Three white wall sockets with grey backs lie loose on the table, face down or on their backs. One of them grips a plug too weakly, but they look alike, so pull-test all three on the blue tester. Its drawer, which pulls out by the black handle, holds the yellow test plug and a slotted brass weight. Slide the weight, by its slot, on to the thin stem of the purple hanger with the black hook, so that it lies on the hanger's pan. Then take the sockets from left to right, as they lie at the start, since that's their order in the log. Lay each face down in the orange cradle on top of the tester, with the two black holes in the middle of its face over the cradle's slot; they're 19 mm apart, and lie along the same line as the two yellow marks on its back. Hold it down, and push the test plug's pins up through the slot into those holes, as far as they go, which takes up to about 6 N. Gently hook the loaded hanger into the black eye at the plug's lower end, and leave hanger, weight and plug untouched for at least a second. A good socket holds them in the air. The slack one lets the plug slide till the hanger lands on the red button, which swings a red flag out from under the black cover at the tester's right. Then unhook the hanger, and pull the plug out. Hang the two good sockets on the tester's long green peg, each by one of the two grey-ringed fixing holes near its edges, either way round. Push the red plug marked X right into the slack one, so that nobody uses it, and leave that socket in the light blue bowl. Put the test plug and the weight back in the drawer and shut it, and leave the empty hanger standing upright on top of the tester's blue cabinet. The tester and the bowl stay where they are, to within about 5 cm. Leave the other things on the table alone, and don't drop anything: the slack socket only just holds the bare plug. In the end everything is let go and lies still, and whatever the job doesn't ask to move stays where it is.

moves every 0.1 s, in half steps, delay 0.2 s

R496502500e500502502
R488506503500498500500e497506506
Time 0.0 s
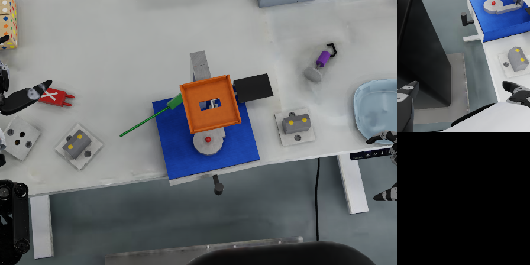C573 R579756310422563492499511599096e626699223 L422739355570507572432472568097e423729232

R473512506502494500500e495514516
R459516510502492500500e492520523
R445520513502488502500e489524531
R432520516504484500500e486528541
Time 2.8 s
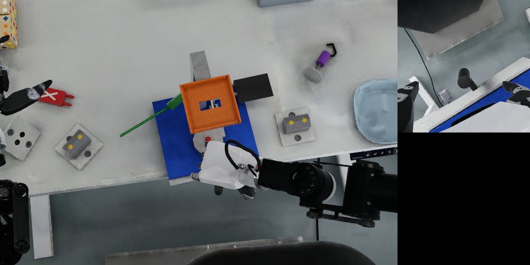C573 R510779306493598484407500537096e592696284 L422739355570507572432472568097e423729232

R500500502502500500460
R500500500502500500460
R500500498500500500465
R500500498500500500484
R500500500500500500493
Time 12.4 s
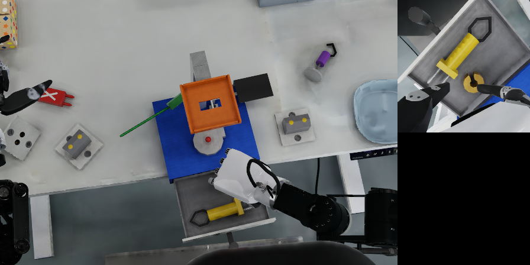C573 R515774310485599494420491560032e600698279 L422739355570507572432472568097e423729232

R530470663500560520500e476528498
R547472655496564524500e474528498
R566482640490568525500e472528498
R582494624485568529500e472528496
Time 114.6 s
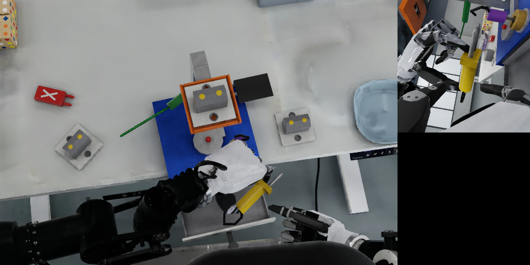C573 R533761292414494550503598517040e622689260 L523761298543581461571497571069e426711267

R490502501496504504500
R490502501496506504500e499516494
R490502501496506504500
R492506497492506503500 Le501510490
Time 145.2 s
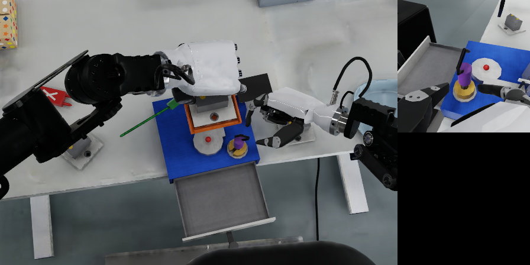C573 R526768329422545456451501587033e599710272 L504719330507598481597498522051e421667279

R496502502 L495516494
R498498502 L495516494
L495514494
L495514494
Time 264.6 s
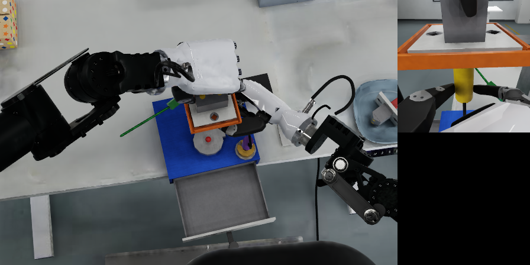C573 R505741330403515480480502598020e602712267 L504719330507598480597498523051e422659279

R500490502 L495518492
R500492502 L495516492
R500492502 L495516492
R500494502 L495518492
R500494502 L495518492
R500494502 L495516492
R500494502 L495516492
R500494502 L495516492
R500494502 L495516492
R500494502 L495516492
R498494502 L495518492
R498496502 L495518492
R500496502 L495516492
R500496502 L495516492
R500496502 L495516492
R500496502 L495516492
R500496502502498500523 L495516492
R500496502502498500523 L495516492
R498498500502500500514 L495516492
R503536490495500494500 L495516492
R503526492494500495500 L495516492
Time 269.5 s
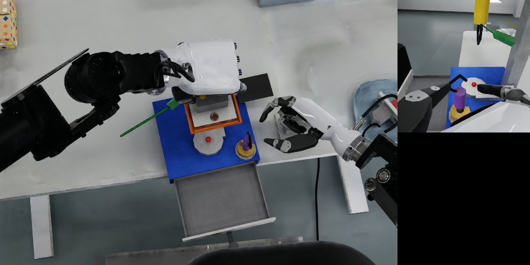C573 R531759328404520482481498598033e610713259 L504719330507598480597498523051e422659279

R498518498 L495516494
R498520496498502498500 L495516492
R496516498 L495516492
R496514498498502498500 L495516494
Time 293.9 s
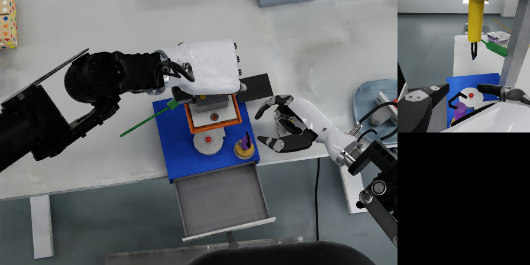C573 R526751327402519490490499599033e612713254 L504719330507598480597498523051e422659279

R475480506500494504500 L495516494
R477482506502494504500 L495516492
R479486506500494502500 L495516494
R479490506 L495516494
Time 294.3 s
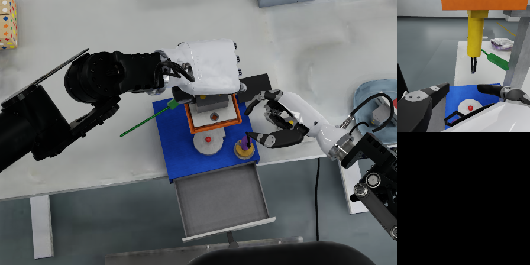C573 R522747328402516486486499599033e610714257 L504719330507598480597498523051e422659279

R483492507500496500500 L495516494
R484494505 L495516494
R486494505500496502500 L495516494
R486496503 L495516494
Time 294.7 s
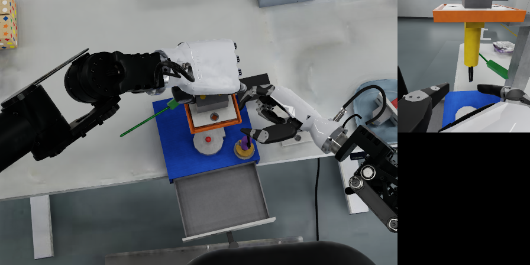C573 R519745329403516483483499599033e608714259 L504719330507598480597498523051e422659279

R488496503 L495516494
R488496503500498500500 L495516494
R490496503 L495516494
R492498503498496500500 L495516494
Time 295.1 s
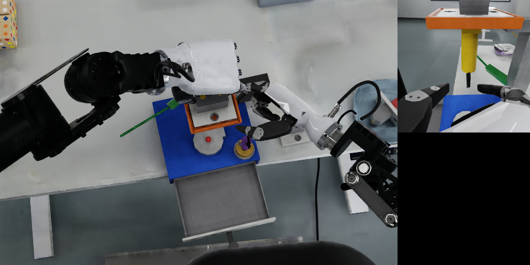C573 R516744330403515482481499598033e607714261 L504719330507598480597498523051e422659279

R492498501 L495516494
R490496503 L495516494
R490496503 L495516494
R490496503500498502500 L495516494
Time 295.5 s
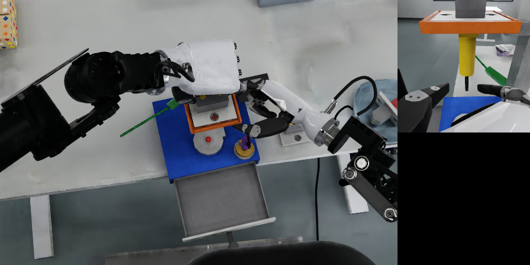C573 R515744331403515480480500598033e606714262 L504719330507598480597498523051e422659279

R490498503 L495516494
R490498501500496502500 L495516494
R490498501 L495516494
R492496503 L495516494
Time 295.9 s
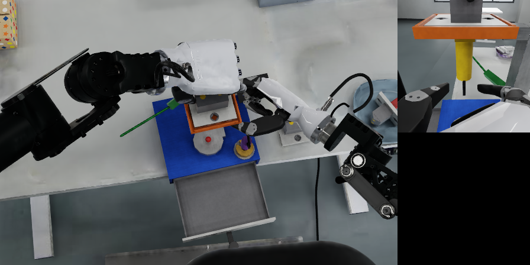C573 R513743331403514478478500598033e604714263 L504719330507598480597498523051e422659279

R494498499 L495516494
L495516494
L495516494
L495516494
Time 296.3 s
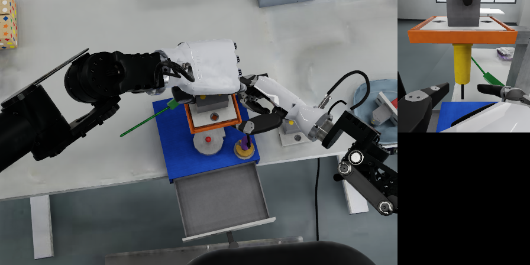C573 R512743332404514478477500597033e603714264 L504719330507598480597498523051e422659279

L495516494
L495516494
L495516494
L495516494
L495516494
L495516494
L495516494
L495516494
L495516494
R488498499 L495516494
R478494496 L495516494
R476492494 L495516494
R476490496 L495516494
R476490496 L495516494
R476488496 L495516494
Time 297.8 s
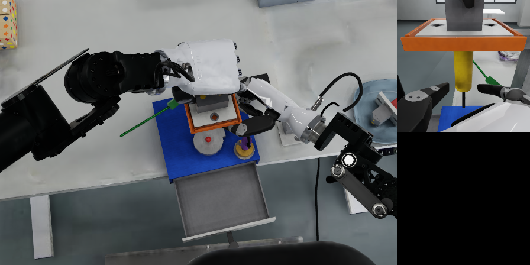C573 R508742330403514478478500597034e602715265 L504719330507598480597498523051e422659279

R486492499 L495516494
R496496502 L495516494
R500498502500500500471 L495516494
R500498502500500500471 L495516494
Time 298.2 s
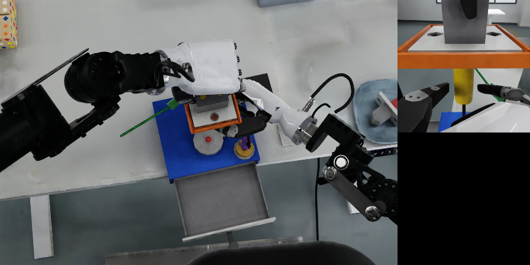C573 R505741330403514478477500597034e601715265 L504719330507598480597498523051e422659279

R500498502500500500489 L495516494
R500498502502500498491 L495516494
R500498502502500500491 L495516494
R500498502500500500491 L495516494
R502504500 L495516494
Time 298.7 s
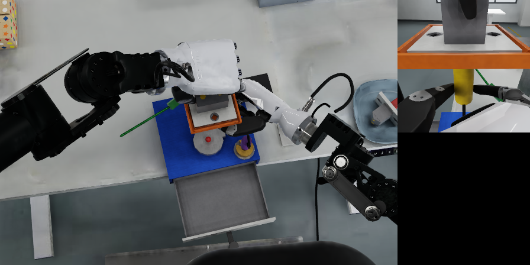C573 R505741330404514478477500597021e601715265 L504719330507598480597498523051e422659279

R502508498 L495516494
R502516498 L495516492
R502522498 L495516492
R502524498 L495516494
R502522498 L495516494
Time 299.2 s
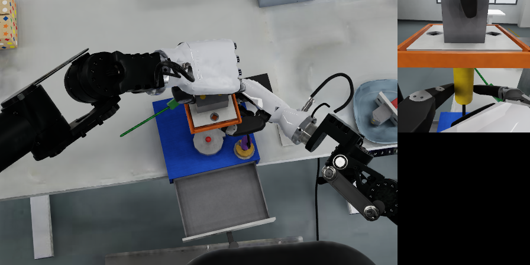C573 R505742330404514477477499597021e600715265 L504719330507598480597498523051e422659279

R502522498 L495516494
R502522498 L495516492
R502522496 L495516492
R502520496 L495516494
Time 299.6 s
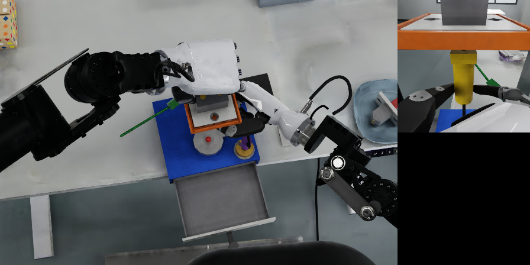C573 R505744330404514478477499597021e600716265 L504719330507598480597498523051e422659279

R502520496 L495516494
R502520496 L495516492
R502520496 L495516492
R500514498 L495516494
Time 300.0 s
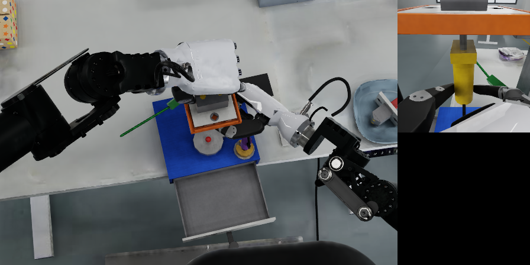C573 R505747330404514478477500597021e599717265 L504719330507598480597498523051e422659279

R500510498 L495516494
R500510496 L495516492
R500512496 L495516492
R500512498 L495516494
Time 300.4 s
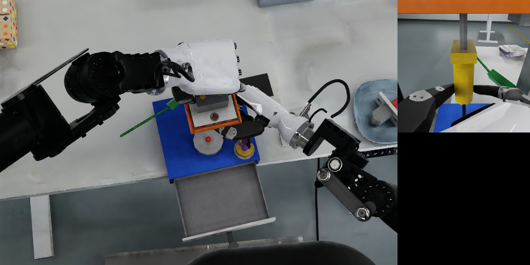C573 R505749330404514478477500597021e598718265 L504719330507598480597498523051e422659279

R500512498 L495516494
R498512498 L495516492
R498510496 L497516492
R500506496 L495516494
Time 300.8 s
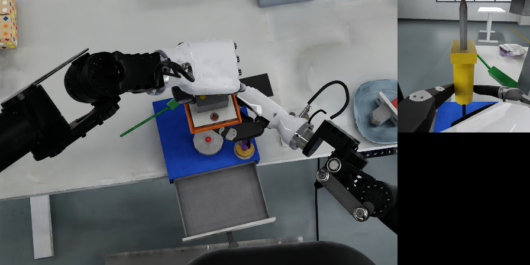C573 R505751330404514478477500597021e597718265 L504719330507598480597498523051e422659279

R500504498 L495516494
R500504498 L495516492
R500504498 L495516492
R500504498 L495516494
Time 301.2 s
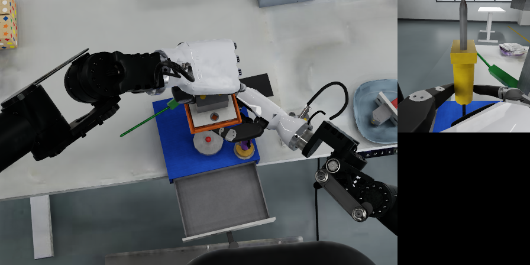C573 R505751330404514478478500597021e597718265 L504719330507598480597498523051e422659279

L495516494
L495516492
L495516492
L495516494
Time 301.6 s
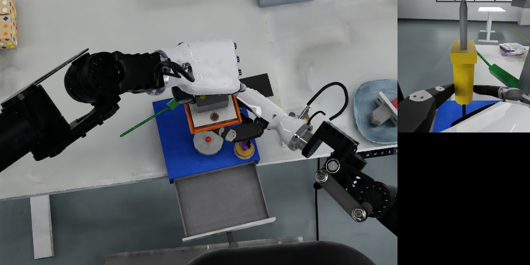C573 R505752330404514478477500597021e597718265 L504719330507598480597498523051e423659279

L495516494
L495516494
L495516492
L497516492
L498508496
L500498500
L498472500496498500490
L494446499495494494490
L488452501493484483490
L480476498492476477490
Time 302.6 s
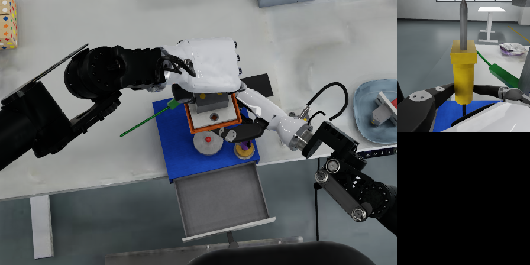C573 R505752330404514478477500597021e597718265 L504716330507597477597498524051e422658278

L472494494490474475490
L471496491490474473490
L471498491490476473490
L469500489488476475490
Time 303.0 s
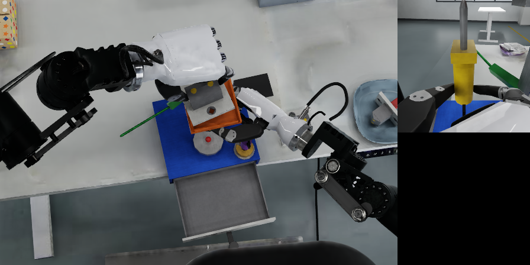C573 R505752330404514478477500597021e597718265 L499710330530592475589482543051e412660272

L465504489488474475490
L461508489490474473490
L457514486488474473490
L455518484488474475490
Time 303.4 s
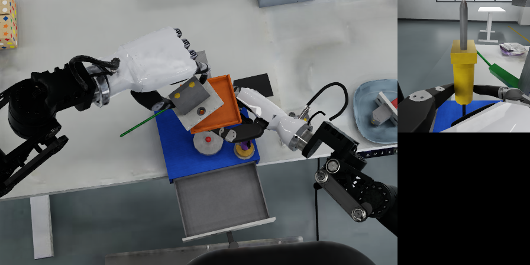C573 R505752330404514478477500597020e597718265 L493710328549584476577472557051e404664266

L453524484488476475490
L451528482488476475490
L449532482488474475490
L450536480488474475490
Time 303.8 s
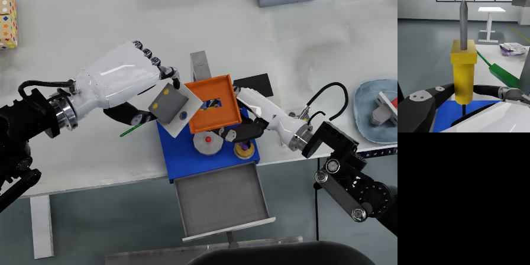C573 R505752330404514478477500597020e597718265 L484713325568571480559463572051e396669255

L448542479486474475490
L448544479486474475490
L450548480488474475490
L452550478488474475490
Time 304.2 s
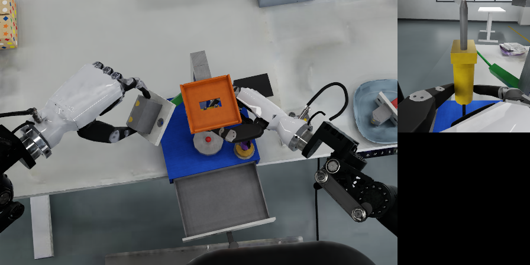C573 R505752330404514478477500597020e597718265 L474719322583555490536461584051e391672246

L454554478486474475490
L456554480486476475490
L459556482488474475490e496542474
L463558485488474475490e498552472
